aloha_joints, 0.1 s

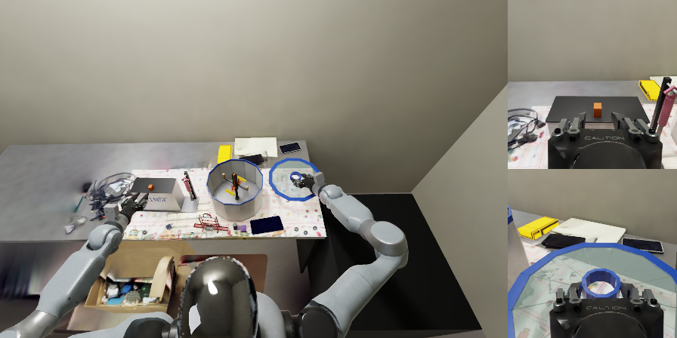R joints -151 -35 94 69 93 -2 -12, 741 -322 118, 79 35 -51, 41 -91 0, 60. L joints 101 -5 -65 -108 -89 16 -11, 586 440 248, 91 -8 -41, -9 -100 0, 42. Camera -51 -62 1164, 64 -2 -77, -5 -100 -2
[1.770, -0.086, -1.126, -1.882, -1.546, 0.274, -0.189, 0.42, -2.635, -0.614, 1.633, 1.197, 1.627, -0.029, -0.210, 0.59]

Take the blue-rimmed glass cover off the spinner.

[1.770, -0.086, -1.126, -1.882, -1.546, 0.274, -0.189, 0.42, -2.755, -0.682, 1.631, 1.087, 1.639, 0.082, -0.233, 0.20]
